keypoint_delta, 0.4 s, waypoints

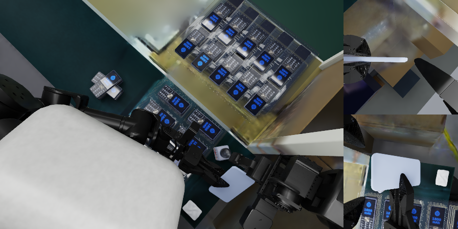R 226 649 -54, 0 100 0, -84 0 55, 92. L 177 716 -100, 83 1 -55, -41 -66 -63, 8. Camera 891, 0 99 17, 100 0 0

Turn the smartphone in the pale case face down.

R500500500504500498496500502 L501495500512497519489500484
